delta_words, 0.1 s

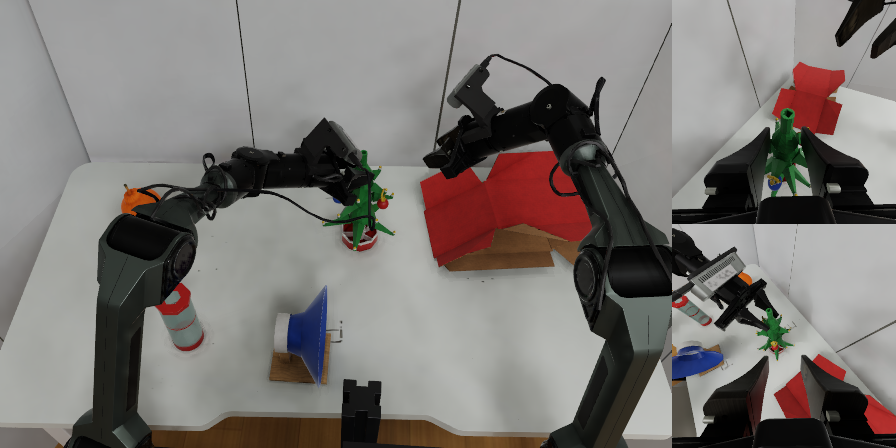R 168 691 691, -59 71 38, 55 1 83, 41. L 43 774 729, 81 42 41, 47 -2 -88, 39. Camera 980, 0 79 62, 100 0 0

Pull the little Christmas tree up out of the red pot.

R right 0 close 1 L left 19 up 32 near 8 tipleft 3 open 5
